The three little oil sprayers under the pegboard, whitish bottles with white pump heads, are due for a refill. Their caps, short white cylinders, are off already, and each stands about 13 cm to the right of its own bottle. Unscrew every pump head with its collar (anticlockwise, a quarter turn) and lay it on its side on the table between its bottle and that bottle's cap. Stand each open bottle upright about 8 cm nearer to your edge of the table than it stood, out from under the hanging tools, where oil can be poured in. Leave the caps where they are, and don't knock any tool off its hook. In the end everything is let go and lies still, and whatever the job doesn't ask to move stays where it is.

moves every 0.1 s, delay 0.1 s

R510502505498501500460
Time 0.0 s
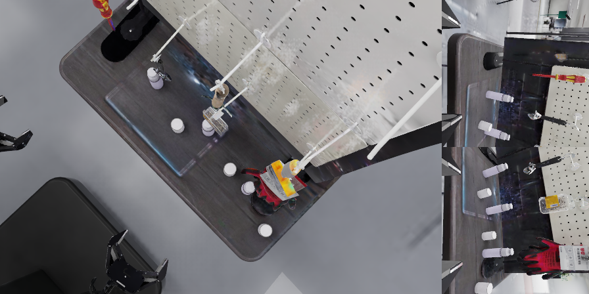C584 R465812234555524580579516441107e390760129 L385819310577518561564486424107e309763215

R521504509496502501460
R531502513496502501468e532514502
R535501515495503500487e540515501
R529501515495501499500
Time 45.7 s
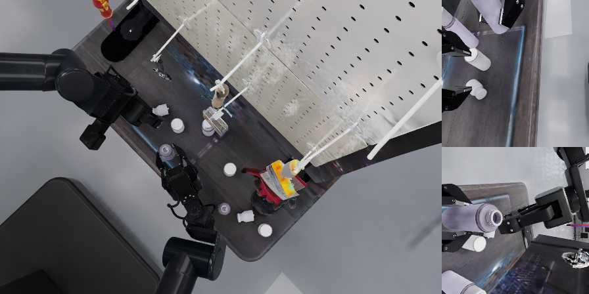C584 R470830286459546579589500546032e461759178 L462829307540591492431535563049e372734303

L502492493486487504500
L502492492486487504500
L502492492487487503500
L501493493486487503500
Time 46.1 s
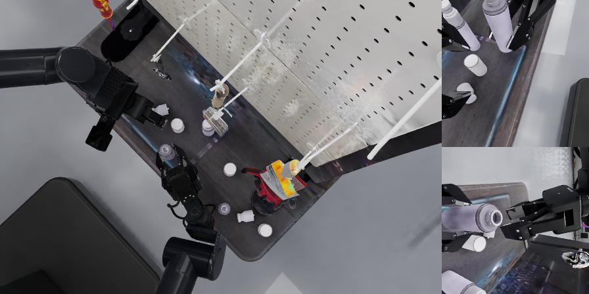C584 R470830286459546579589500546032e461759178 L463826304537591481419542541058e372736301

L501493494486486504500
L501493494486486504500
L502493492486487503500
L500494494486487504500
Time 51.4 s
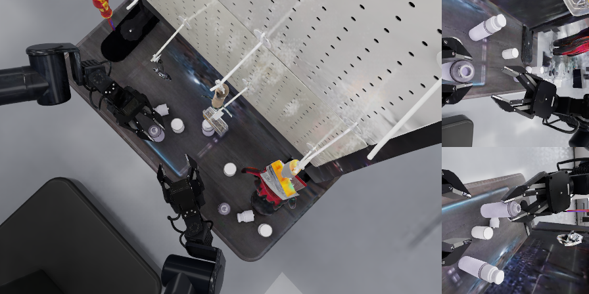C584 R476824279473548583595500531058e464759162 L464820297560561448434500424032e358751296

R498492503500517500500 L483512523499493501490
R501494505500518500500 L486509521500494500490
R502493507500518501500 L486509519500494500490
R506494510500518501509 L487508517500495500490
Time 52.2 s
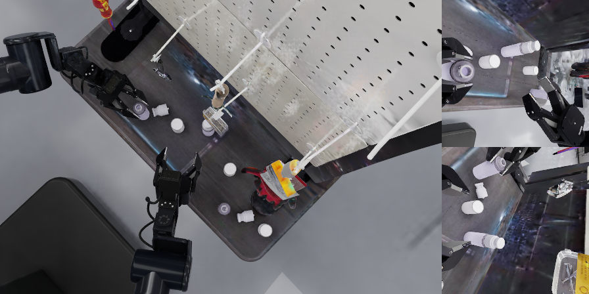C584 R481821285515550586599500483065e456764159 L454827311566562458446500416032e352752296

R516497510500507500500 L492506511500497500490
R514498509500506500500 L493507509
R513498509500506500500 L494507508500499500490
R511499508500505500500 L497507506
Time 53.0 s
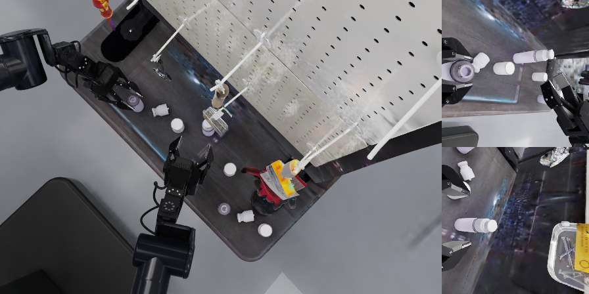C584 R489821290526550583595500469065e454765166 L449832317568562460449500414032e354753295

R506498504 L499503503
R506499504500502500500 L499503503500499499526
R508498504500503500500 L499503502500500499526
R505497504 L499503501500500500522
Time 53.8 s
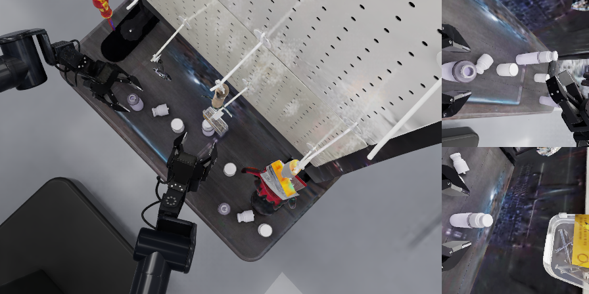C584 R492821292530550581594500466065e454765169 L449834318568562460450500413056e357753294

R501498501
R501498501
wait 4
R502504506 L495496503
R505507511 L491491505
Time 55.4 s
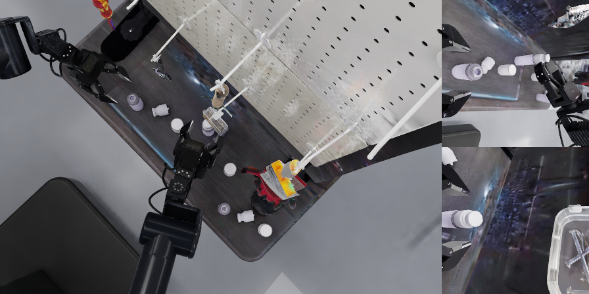C584 R496825300530550581594500465065e455762181 L442825322568561460449500414056e344750299

R501504504 L496494503
R502504504 L496493501
R501503504 L497494502
R500503502 L497495502
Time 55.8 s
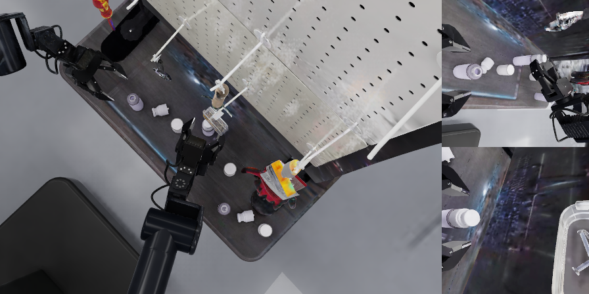C584 R496826302530550581594500465065e455761184 L441822323568561460449500414056e341749300

R500503501e507495503 L497495501
R500503501e507495503 L497493501
R502503500 L497494501
R501503500 L498496501
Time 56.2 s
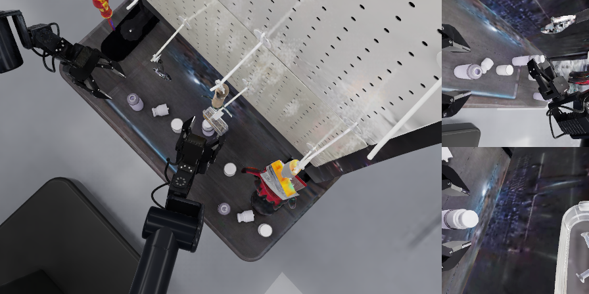C584 R497826303530550581594500465065e456760185 L440819324568561460449500414056e339748301

R500502501500499500460 L498498501
R500501501500499500460
R500501500500500500460
R499501500500500500464
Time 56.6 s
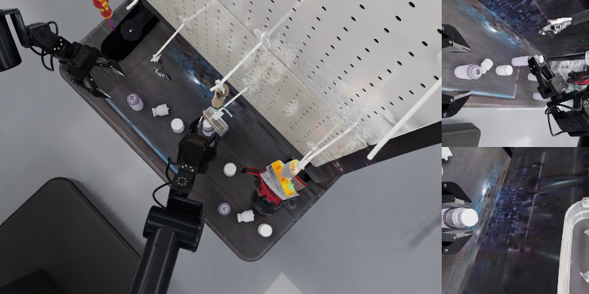C584 R497827303530550581594500465032e456759186 L439818324568562460449501414056e338747302

R500502499500500499474
R500502499500500499474
R499502499499500500474e504498500
Re504498500
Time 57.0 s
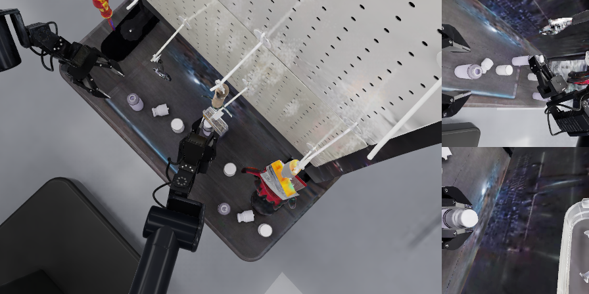C584 R497827303530549581594500465027e456759186 L439818324568561460450500414056e338747302

hold
hold
hold
hold
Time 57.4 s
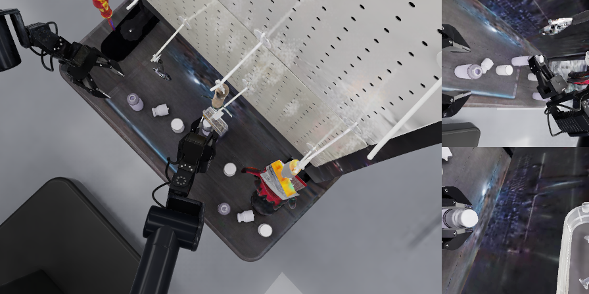C584 R497827303530550581594500465027e457759186 L439818324568561460450500414056e337747301

R496494495500499500490 L505500489500494499506
R491486491 L511501477499489498506
R486480489501497500490 L512502465498487497500
R481478491501495500490 L512502463499485497500
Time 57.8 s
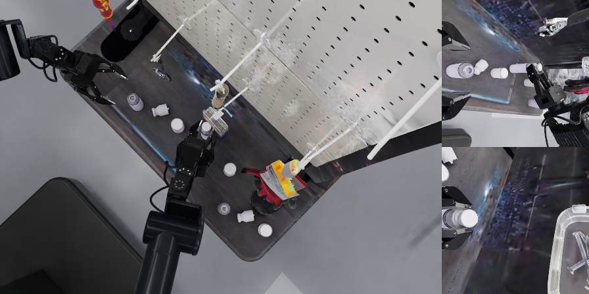C584 R495824300529551581594499466027e459760181 L443818319574560469461501408061e333748300

R487484493501496500490 L507502471499490498500
R484487495501496500490 L508502470498491498500
R481488493501495500490 L512501471499486497500
R486491496501496500490 L509500473499491498500
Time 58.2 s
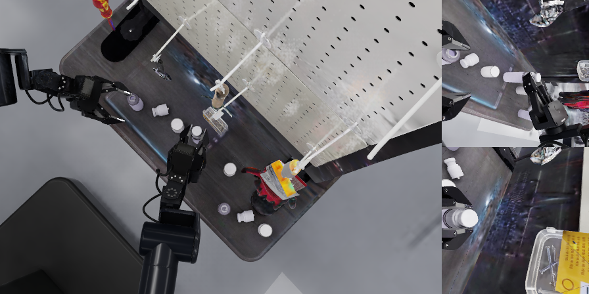C584 R489818297525550583596499472027e461760172 L447819309581557484479502402062e328752296

R487493496500496501490 L507502473498492498500
R483492495500495501490 L511500476499488497500
R481491495501494500490 L512501466498488497500
R481492495501494500490 L511501468498489497500e501521474
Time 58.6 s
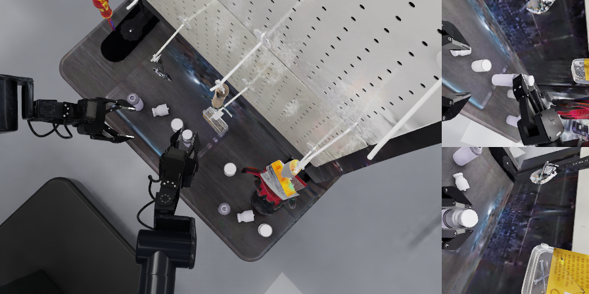C584 R484815294519550584597500478027e463760168 L451819300584554498496502400062e326757290

R483493495500495500490 L511501472498490498500e503520474
R485493496500495500490 L511502474498490498500
R486494497501496500490 L513503479499492498500
R487495496501496500490 L515505483499493498500
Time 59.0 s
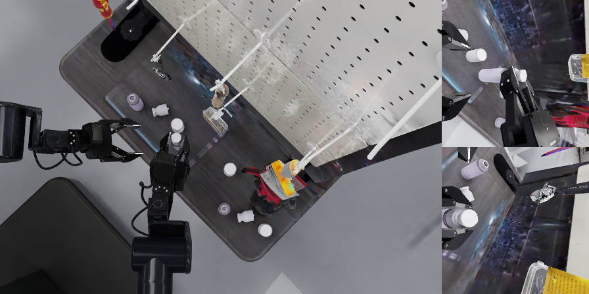C584 R478813292514550585599499484027e464759164 L456819290585551510511501401062e328763281

R487495497500496500490 L516507489500495499500
R489494497500496500490 L515508491500497499500
R489494498501497500490 L515507497
R490495498501497500490 L514507500
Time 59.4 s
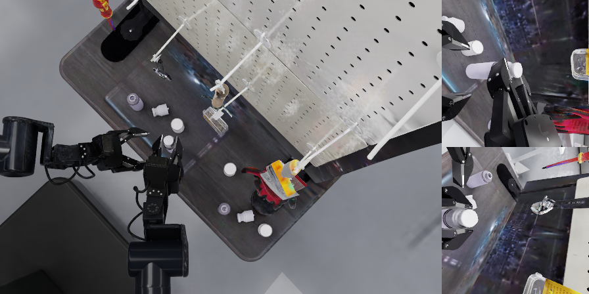C584 R473812290510550586599499489027e465758162 L461822286585550516518500402062e333767276

R490496498 L513505501
R493495499500498500490 L511504500
R495497499 L508502500
R495496500501498501490 L506502500
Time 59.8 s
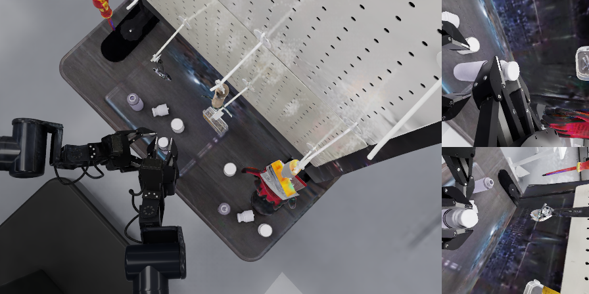C584 R471811289507550586600499492027e465758160 L466824287585550516518500402062e338768275

R494496500 L507503500
R495496500 L506503500
R494497499500498500490 L507502500
R494497499 L507503500
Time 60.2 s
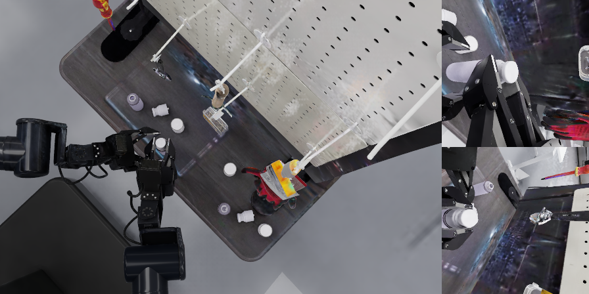C584 R469810288505550586600500494027e465758159 L467825288585550516518500402062e340768275

R496497500 L505501499
R498496501 L503500499
R499498501 L502500499
R499498501
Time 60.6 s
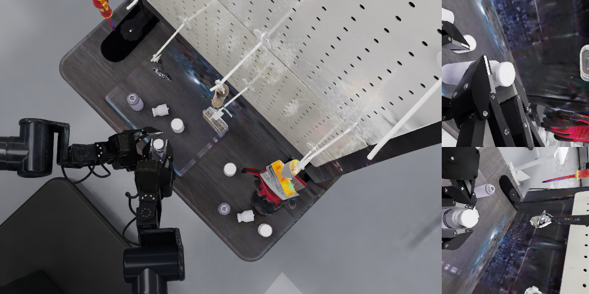C584 R468810288505550586600500495027e466758159 L469826288585550516519500402062e342769274

R499498501
R499498501
R500498501
R500498501
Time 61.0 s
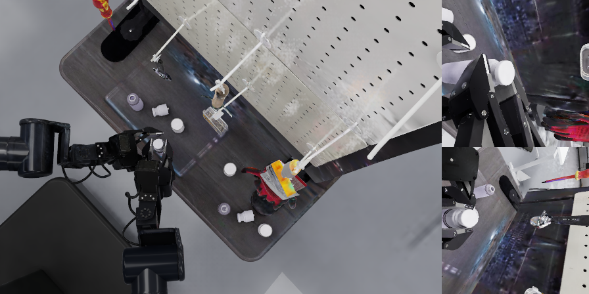C584 R468810288504550586600500495027e466758159 L469826287585550516518500402062e342769274

R500498501
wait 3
L500501500
L500503499
L500504499500500500460
L500505499499500500460
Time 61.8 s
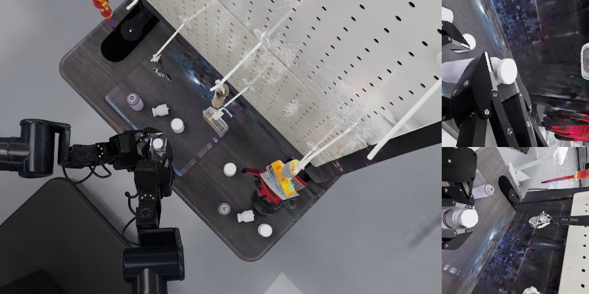C584 R468809288504550586600500495027e466758159 L469826287585550516518500402057e342769274

L500504499499500500460
L500502500500500500468
L499501500500500501470
L499501500500500501470
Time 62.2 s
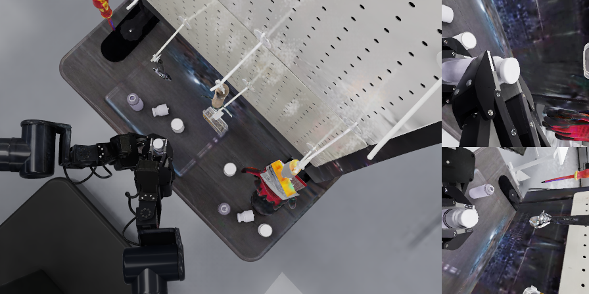C584 R468809288505550586600500495027e466757159 L470827287586549515518500402032e342769274

R499500501501494500490 L499501500500505500470
R499500501501489500490 L499501500500511500490
R500500501500485500490 L499501500500516500490
R500499501500482500490 L500500500501518500490
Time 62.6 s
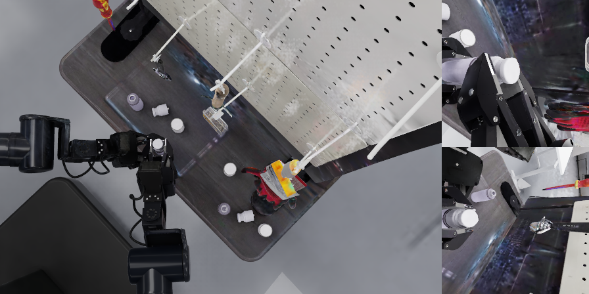C584 R467810288495550586600500506027e468756159 L469828287587550506507499400032e343767277

R500498501500481499490 L500499501501518500490
R501498501500481499490 L500499500501519501490
R501499501500482500490 L501500501501519501490
R501499502501482500490 L501499502501518500490
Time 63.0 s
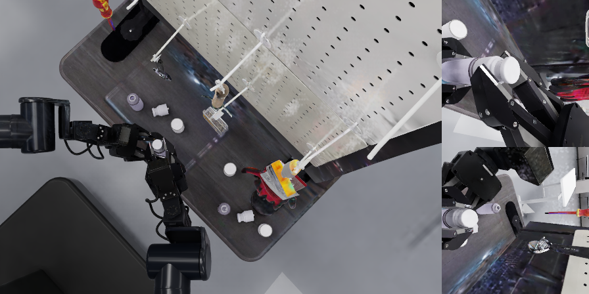C584 R467810288471550581594500533027e472752163 L469828286585550482480499402032e345763283

R500498502501481500490 L501500502501518500490
R501498502500482499490 L501500501501519500490
R502497502500484499490 L502499502501517500490
R502498502500485499490 L502499502501515500490
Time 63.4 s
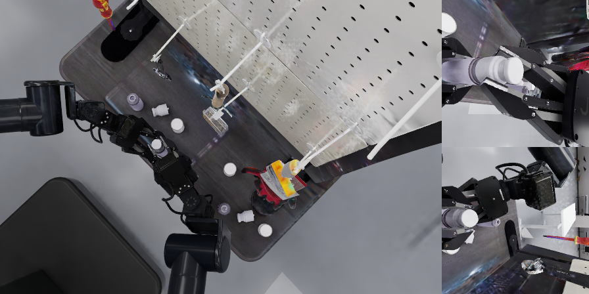C584 R466809287450550571582500558027e474749171 L468828285577550460454499411032e353760287

R503499501500490500490 L503498500500510500490
R503498501500495500490 L503499501500505500490
R501495500 L502499500
R500491500
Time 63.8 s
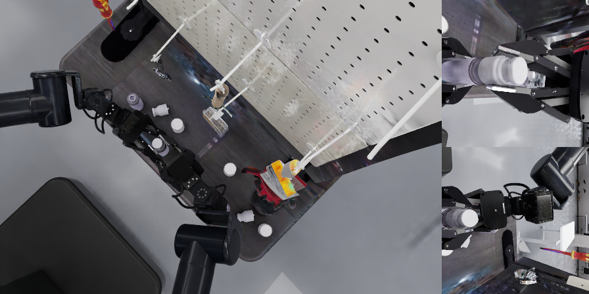C584 R467807288441549564574500568027e474747177 L469828286571550450443499418032e359758288

R500493500
R500494500
R500493500
R500492500
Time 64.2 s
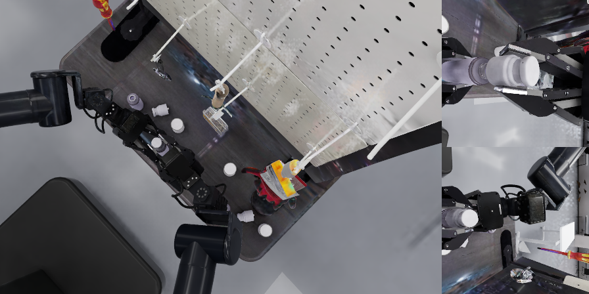C584 R466805288441550564573500568027e475746176 L469828286571550450443499418032e359758288

R501492500
R503493500
R503493500
R502496500
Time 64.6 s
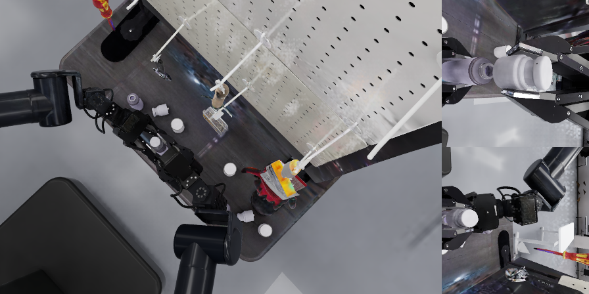C584 R466802288441549563573500568027e476745175 L469828286571550450443500418032e360758288

R502498500
hold
R502500500
R502500500
R502500500
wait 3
R505502497499496493490
R509503493499491486490
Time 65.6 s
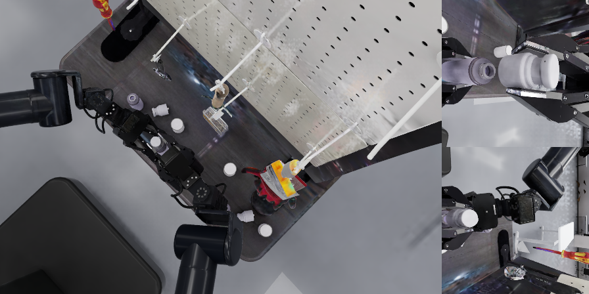C584 R467801288441551563573499569027e477744175 L469828286571550450443500418032e360758288

R511501493500488483490
R510502493500488484490
R511503492499489484490
R512504491499489484490
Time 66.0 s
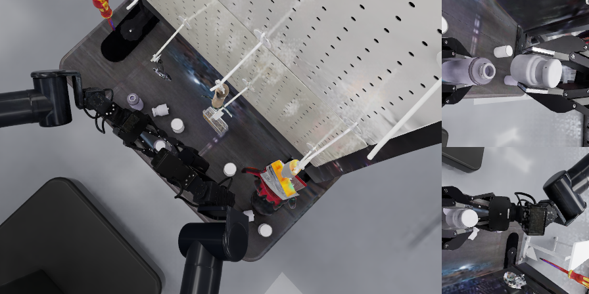C584 R471802285446564554559484579027e480740176 L469828286571550450443500418032e360758288

R510503492499489483490
R510504493499489483490
R509505494500488484490
R509507495499488484490
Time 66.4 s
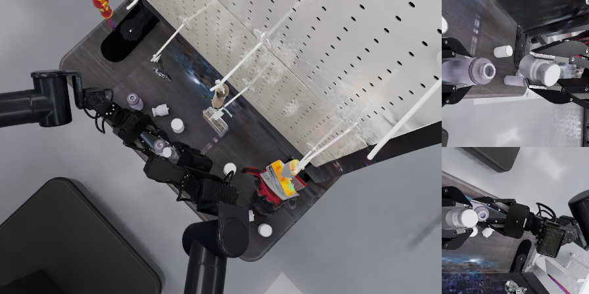C584 R476803282455577546541472587027e482736177 L469828286571550450443500418032e360758288

R510510495499489484490
R509510497499489484490
R509513498499489484490
R508513499499488484490
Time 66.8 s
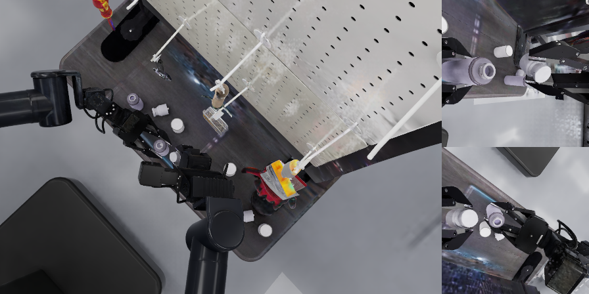C584 R481807280468586539519465592027e483733179 L469828286571550450443500418032e360758288

R508515500499488484490
R508515501499489484490
R507517501499489484490
R507518502499489484490
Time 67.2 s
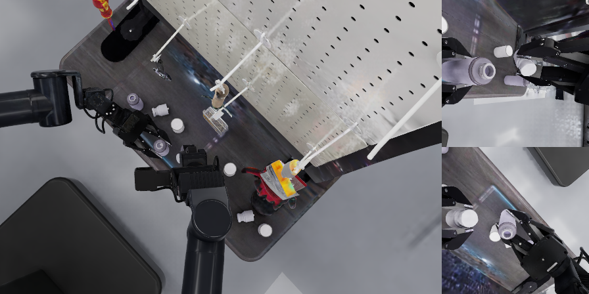C584 R485813281483592535495464593027e483732183 L469828286571550450443500418032e360758288

R507519502499489484490
R507519503499489483490
R506520502499488483490
R506520503499488484490
